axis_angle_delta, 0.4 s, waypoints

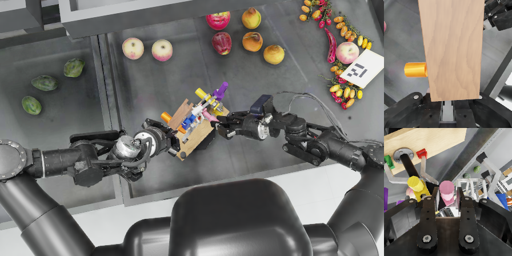R 364 -75 232, 34 74 -58, -57 66 50, 31. L 325 67 309, 35 -40 -85, -75 -66 0, 10. Camera 95 30 1314, 23 -2 -97, -9 -100 0

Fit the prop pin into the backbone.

right position: 0.0 0.0 0.0; gripper: 3.1
left position: 0.0 0.0 0.0; rotation: -0.78 -0.60 0.16 0.4; gripper: 2.3
